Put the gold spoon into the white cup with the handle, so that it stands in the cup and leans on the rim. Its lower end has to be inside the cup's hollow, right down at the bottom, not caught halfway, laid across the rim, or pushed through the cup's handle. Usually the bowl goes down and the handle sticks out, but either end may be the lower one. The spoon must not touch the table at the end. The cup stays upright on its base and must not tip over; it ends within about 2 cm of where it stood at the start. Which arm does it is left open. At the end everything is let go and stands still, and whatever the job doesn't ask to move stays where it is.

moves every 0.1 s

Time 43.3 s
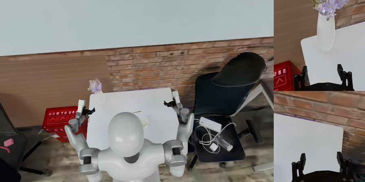C557 R560802424472556578593495537071e565799301 L398803406513556582599502483071e420800289

L509500501499504501480
L519501502498508502479
L535504505495515504486
L546506506493520506500
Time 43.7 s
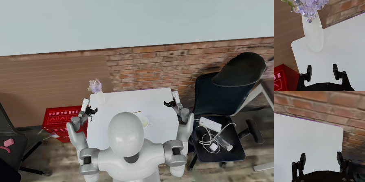C557 R560802424472556578593495537071e565799301 L409804407523561576595504468050e415799290

L554510507492524507500
L558514508492526507500
L558517508492526508500e464482527
L557519508492526508500e466479533
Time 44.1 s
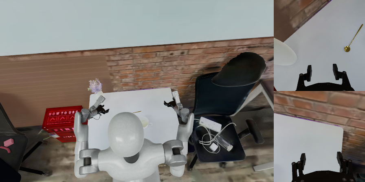C557 R560802424472556578593495537071e565799301 L430809409540570559579507439050e404794297

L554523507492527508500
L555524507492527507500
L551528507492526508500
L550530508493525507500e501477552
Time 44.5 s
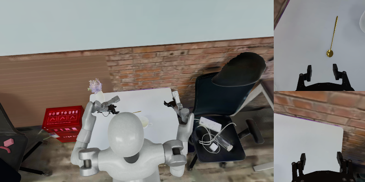C557 R560802424472556578593495537071e565799301 L455822410550581530546504411050e400786317

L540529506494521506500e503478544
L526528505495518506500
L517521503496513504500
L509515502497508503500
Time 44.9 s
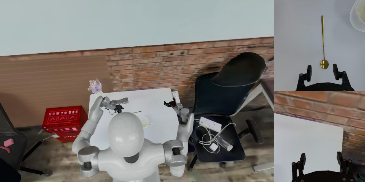C557 R560802424472556578593495537071e565799301 L465832412549586513524501403050e404780330

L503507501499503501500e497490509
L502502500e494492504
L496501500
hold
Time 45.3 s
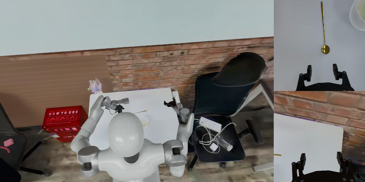C557 R560802424472556578593495537071e565799301 L466833412549587512523500403050e403778332

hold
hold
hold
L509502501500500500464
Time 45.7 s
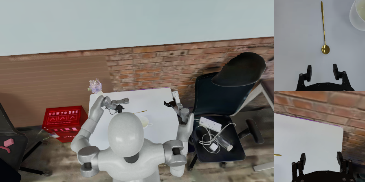C557 R560802424472556578593495537071e565799301 L466833412549587512523500403045e404778333

L516504503500500500464
L530505505500500500475
L538507507500500500493e518496517
L545507507e522495519
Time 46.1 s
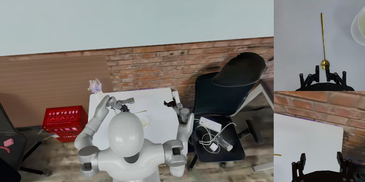C557 R560802424472556578593495537071e565799301 L479836414549586512523500403014e410779336

L542507508500500501500
L546506507
L545507507
L539508506
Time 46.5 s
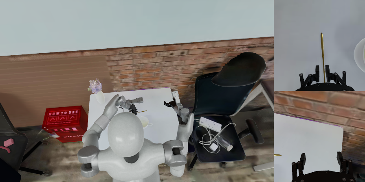C557 R560802424472556578593495537071e565799301 L494838416549586512524500403014e421778342

L535509505
L526511504
L520513503
L510512502
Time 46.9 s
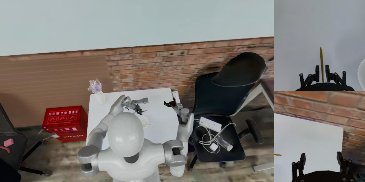C557 R560802424472556578593495537071e565799301 L506844418549587512524500403014e431778344

L505509500e502496504
L501506500e498496503
L497505501
L499504501
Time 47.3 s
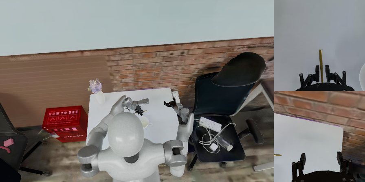C557 R560802424472556578593495537071e565799301 L507846418549587512524500403014e432777345

L499504501
L500504500
L501504500
L500504499500499500486
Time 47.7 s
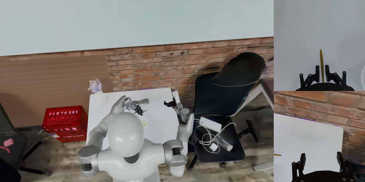C557 R560802424472556578593495537071e565799301 L507846418549586512523500403010e432777345

L499504499500499501486e497497502
L499500499500500501494e495495504
L497497500
L498487501
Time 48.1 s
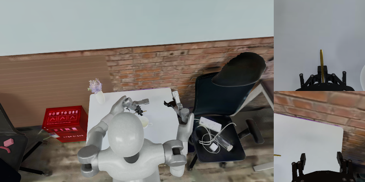C557 R560802424472556578593495537071e565799301 L507846418548587512524500403005e430776346

L499478501
L500478501
L500482501
L500490501
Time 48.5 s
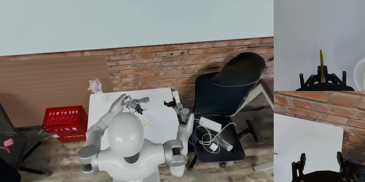C557 R560802424472556578593495537071e565799301 L507839417548587512524500403005e428774347

L499496502
hold
hold
L503490498500500497496
L506481495501501494496
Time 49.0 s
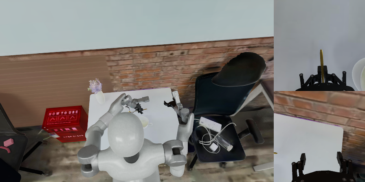C557 R560802424472556578593495537071e565799301 L507835417550585512523500403005e427775346

L513468488502502490496
L518458481502503487496
L526454474503505484496
L531456469503505483496
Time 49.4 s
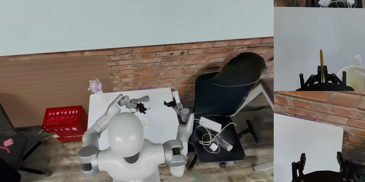C557 R560802424472556578593495537071e565799301 L516818409567573512518499402005e422779341

L537465464503504483496
L539472461503504483496
L536484462503504485496
L533491467502503487496
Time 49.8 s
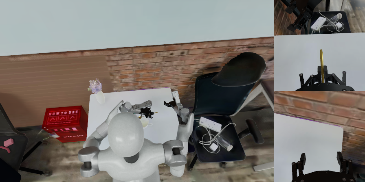C557 R560802424472556578593495537071e565799301 L529808396581558511513500401005e422786333

L524497476501503491496
L516500484501502494496
L508501493
L504501496
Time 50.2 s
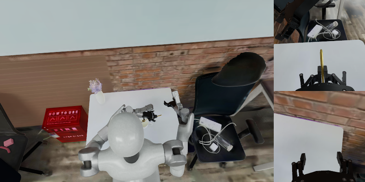C557 R560802424472556578593495537071e565799301 L535808389586550509511500401005e424790327

L502499499
L502499499
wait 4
L496505500500500497496
L491511500501500493496
L483520501500499490496
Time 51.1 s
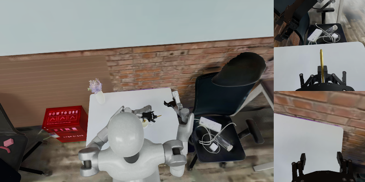C557 R560802424472556578593495537071e565799301 L534809388590543509510501400005e423792324

L479524500500499489496
L480524499500499491496
L483522499499499493496
L487518500499500495496
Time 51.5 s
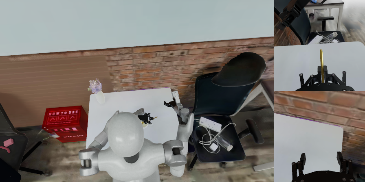C557 R560802424472556578593495537071e565799301 L528817388595530510510500400005e420795317

L489515500500500497496
L492510501
L494509500499499499496
L496504501
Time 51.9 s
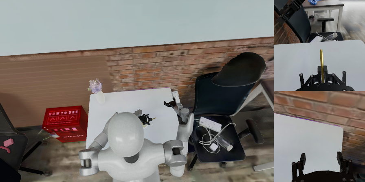C557 R560802424472556578593495537071e565799301 L526821387596528510510500401005e419795316

L497503501
L497501502
L498501501
L498501501
L498501501
L498500501
hold
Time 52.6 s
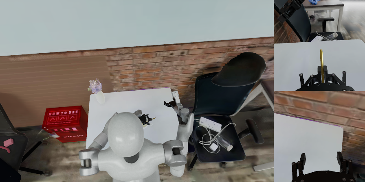C557 R560802424472556578593495537071e565799301 L526821388596528510511500401005e419795316

hold
hold
L500500500500500500518
L499500500500500500518
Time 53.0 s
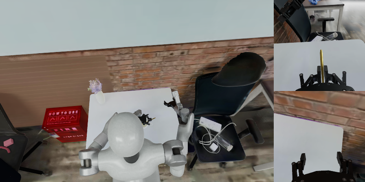C557 R560802424472556578593495537071e565799301 L525821388596528510511500401013e419795316

L495496499500500500514
L491492499
L484487498500500500540
L478483497500500500540
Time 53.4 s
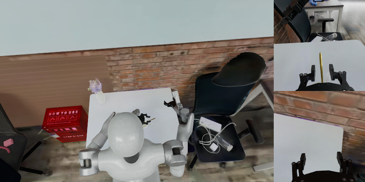C557 R560802424472556578593495537071e565799301 L521817387596528510510499401043e415794314

L474480497500500500537
L472479497501500500518
L478485498501500500507
L485491498
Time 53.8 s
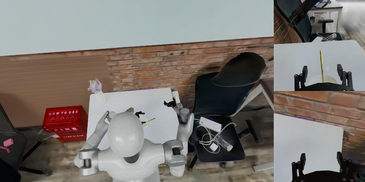C557 R560802424472556578593495537071e565799301 L512810387596527510510500401070e408793312

L494496498
L498499500
hold
hold
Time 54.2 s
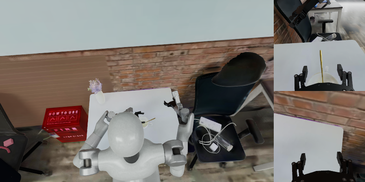C557 R560802424472556578593495537071e565799301 L510809386596527510510500401070e407792312

hold
hold
hold
hold
